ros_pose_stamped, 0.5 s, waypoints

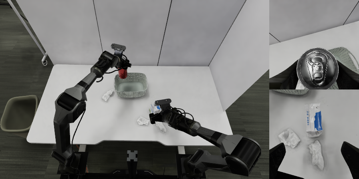R 238 -150 132, 52 16 -84, 30 -96 0, 100. L 498 77 243, 59 -17 -79, -28 -96 0, 57. Camera -146 -15 959, 55 1 -84, 3 -100 1
right_pose: {position: {x: 0.2381, y: -0.1496, z: 0.1322}, orientation: {x: -0.948, y: -0.143, z: -0.279, w: 0.043}}
right_gripper: {position: 0.0998}
left_pose: {position: {x: 0.4985, y: 0.0769, z: 0.2425}, orientation: {x: 0.937, y: -0.134, z: 0.320, w: 0.047}}
left_gripper: {position: 0.0568}

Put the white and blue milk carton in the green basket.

right_pose: {position: {x: 0.2734, y: -0.1389, z: 0.1085}, orientation: {x: -0.947, y: -0.154, z: -0.279, w: 0.046}}
right_gripper: {position: 0.0718}
left_pose: {position: {x: 0.4988, y: 0.0761, z: 0.1820}, orientation: {x: 0.937, y: -0.134, z: 0.321, w: 0.047}}
left_gripper: {position: 0.0164}
